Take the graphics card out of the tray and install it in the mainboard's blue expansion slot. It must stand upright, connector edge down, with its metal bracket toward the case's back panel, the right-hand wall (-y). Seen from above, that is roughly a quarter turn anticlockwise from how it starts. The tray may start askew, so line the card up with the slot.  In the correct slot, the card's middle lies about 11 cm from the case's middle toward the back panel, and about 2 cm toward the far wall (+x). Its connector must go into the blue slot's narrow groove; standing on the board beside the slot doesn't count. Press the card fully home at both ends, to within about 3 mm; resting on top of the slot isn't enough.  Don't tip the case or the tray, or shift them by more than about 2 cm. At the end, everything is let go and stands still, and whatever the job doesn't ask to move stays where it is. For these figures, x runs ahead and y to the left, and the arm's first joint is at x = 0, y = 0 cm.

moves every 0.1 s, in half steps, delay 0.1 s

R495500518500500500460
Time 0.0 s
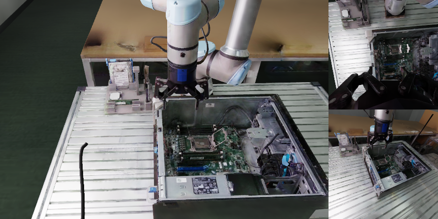C541 R515630395503600504600498495090

R487502536500498500460
R471504580500496500460
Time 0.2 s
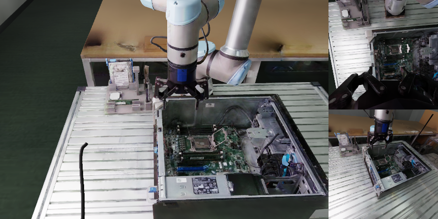C541 R515630397503600504600497495084

R459504616500494500490
R447506649503492501460
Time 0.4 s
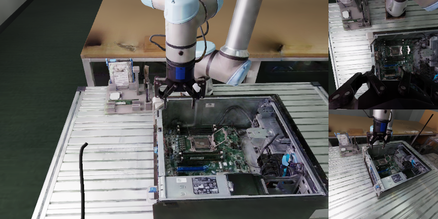C541 R513630401503600504600497496062

R439508672503490501474
R436510685503490501486
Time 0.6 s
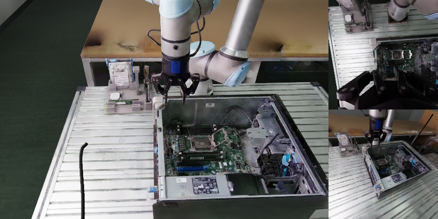C541 R510631410503600504600498498050

R435510692503490501486
R434510694503490501495
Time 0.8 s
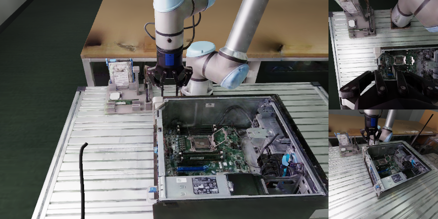C541 R505631422502600505600498500037

R434512696503490501500
R434512696503490501500
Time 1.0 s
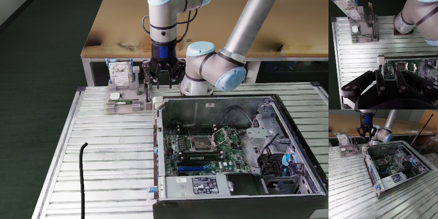C541 R501632433502600505600498502036

R435512698503490501500
R436522695501490502500
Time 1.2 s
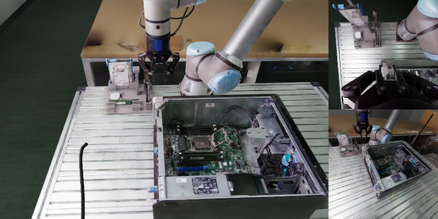C541 R497632445502600506600498504036

R437532693501488502500
R442560680500490500500
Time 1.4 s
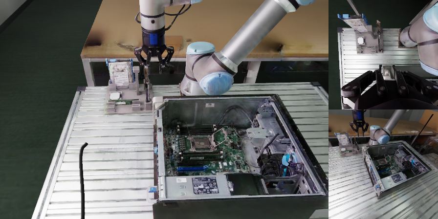C541 R493633457501600506600499506036

R447584665502492499500
R458598634502494499500
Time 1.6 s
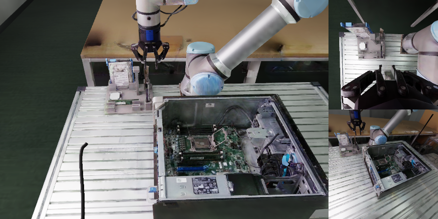C541 R489637468501600506600498509036

R466606608
R477594578
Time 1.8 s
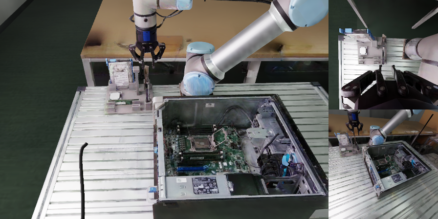C541 R486643475501600506600498510036

R484580555
R490554533
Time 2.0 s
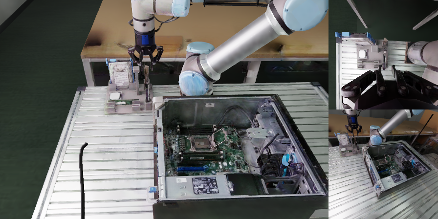C541 R485649480501600506599498510036

R493534520
R496518511
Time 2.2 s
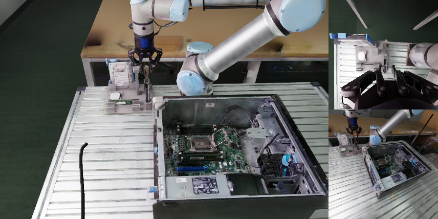C541 R485652481501600506599498510036

R498508505
R499504503
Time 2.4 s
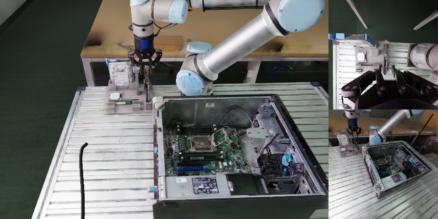C541 R484653482501600506599498510036

hold
hold
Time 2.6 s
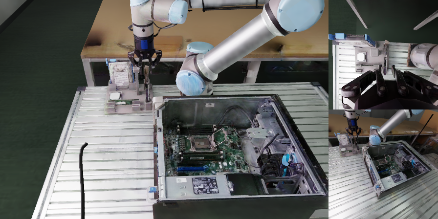C541 R484654482501600507599498510036

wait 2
R500520500
R502542499
R502574499499500503500
R504602498
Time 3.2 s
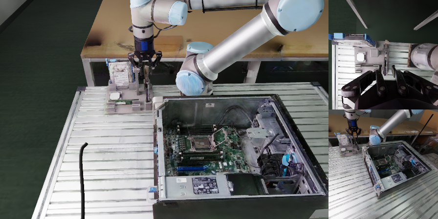C541 R484658482501600507599498510036

R502612499
R502614499
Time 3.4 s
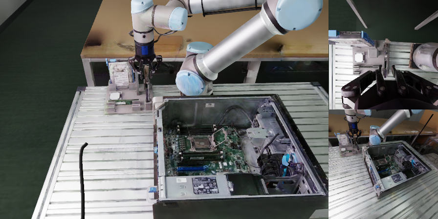C541 R484663482501600507599499510036

R502602499
R502590499
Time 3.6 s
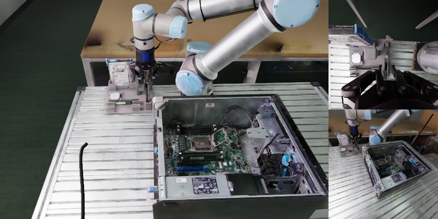C541 R484670482500600506599499510036

R501570497
R501552497
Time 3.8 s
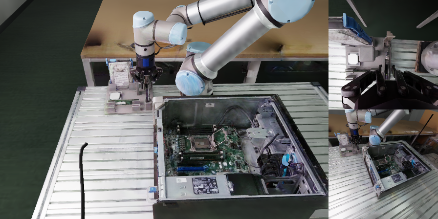C541 R484675482500600506599499510036

R501536497
R501522497
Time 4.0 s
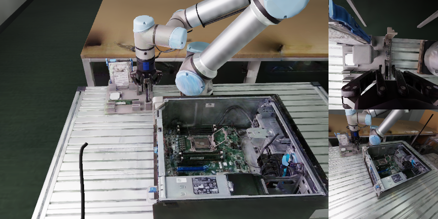C541 R485678482500600506599499510036

R501514497500500500464
R501506497500500500464
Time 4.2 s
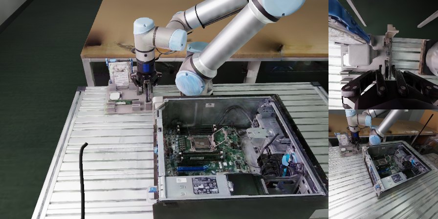C541 R485679482500600506599499510036

R499504498500500500464
hold
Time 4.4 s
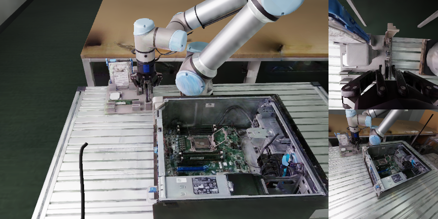C541 R485679482500600506599499510024

R499500498500500500476
R500500500500500500485
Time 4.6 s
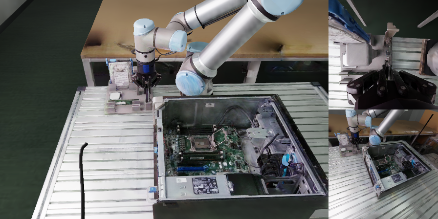C541 R484679482500600506599499510016

R502500499500500500485
R502500499500500500485
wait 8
R500484500
R500470500
R500432500
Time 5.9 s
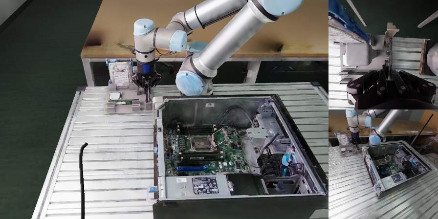C541 R485679482500600506599499510016

R497396499
R498362501
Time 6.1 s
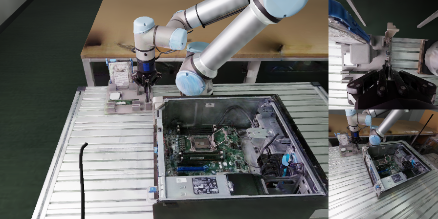C541 R485673482500600506599499510016

R500338500
R502320499500498500490
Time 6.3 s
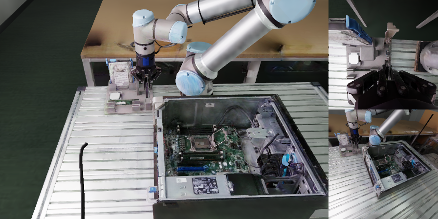C541 R484667482500600506599499510016

R504312498500494500490
R511312480500478500490
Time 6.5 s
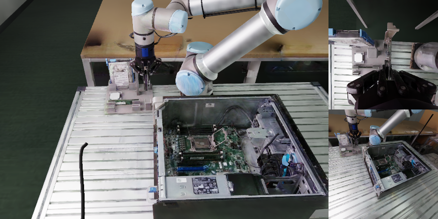C541 R484656482500600506599499511016

R521318463499462498490
R539350424499448498490
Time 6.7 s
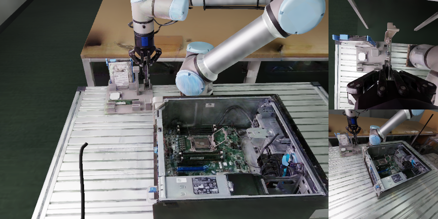C541 R485645481500600507599499515016

R555384391497438499490
R569424363497434499490
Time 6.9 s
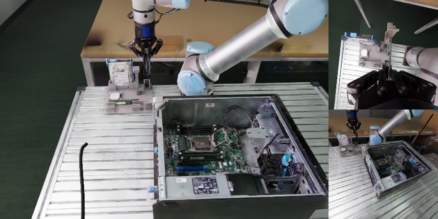C541 R487636477500600506596498526016

R579454344497432499490
R584474335499432498490
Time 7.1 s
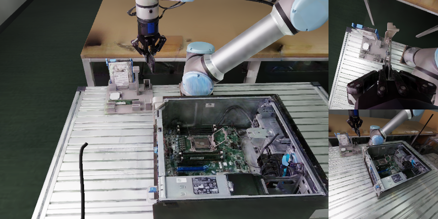C541 R491632468499600506592498540016

R588486331499432498490
R589492329498432496490
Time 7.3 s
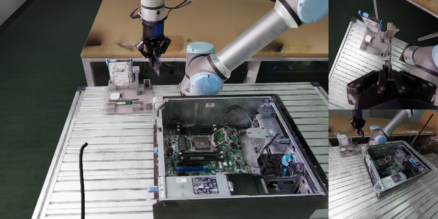C541 R496631458499600506585498552016

R589494329499432498490
R589496327497432497490
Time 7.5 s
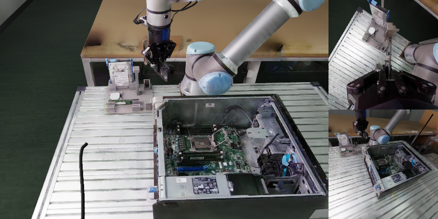C541 R501630448499600505577497564016

R590498326497430497490
R590498326497430497490
